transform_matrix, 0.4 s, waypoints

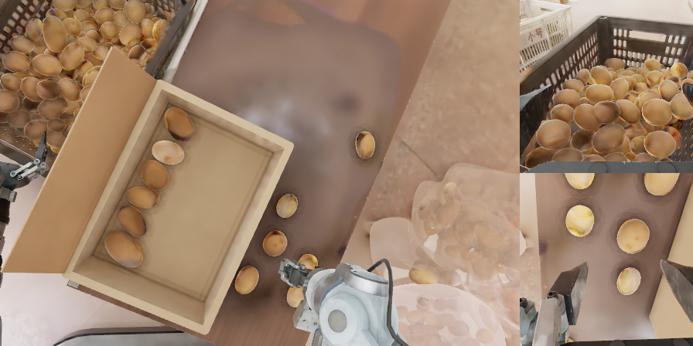R 273 -337 164, 5 4 -100, 24 97 5, 64. L 543 207 103, 95 -16 -27, -16 -99 0, 101. Camera 437 -155 1000, 2 -12 -99, 0 -99 12
right matrix: -0.968 0.244 0.053 0.273 0.246 0.968 0.040 -0.337 -0.042 0.051 -0.998 0.164; gripper: 0.064
left matrix: 0.271 -0.164 0.949 0.543 -0.041 -0.986 -0.159 0.207 0.962 0.004 -0.274 0.103; gripper: 0.101

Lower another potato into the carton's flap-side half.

right matrix: -0.887 0.462 0.021 0.246 0.462 0.887 -0.001 -0.385 -0.019 0.008 -1.000 0.054; gripper: 0.065
